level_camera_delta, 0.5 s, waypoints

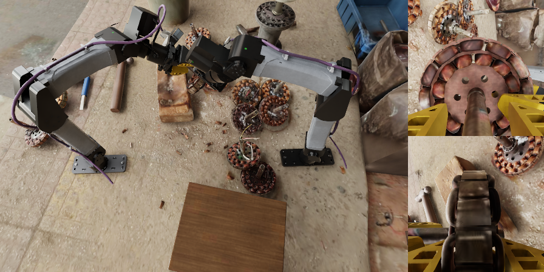R 7 579 490, -27 75 60, 75 56 -36, 34. L -49 578 519, 86 51 1, 50 -84 -22, 47. Camera 844, 0 91 42, 100 0 0

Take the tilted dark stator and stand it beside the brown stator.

R500498500501500500466 L500498510502497502453
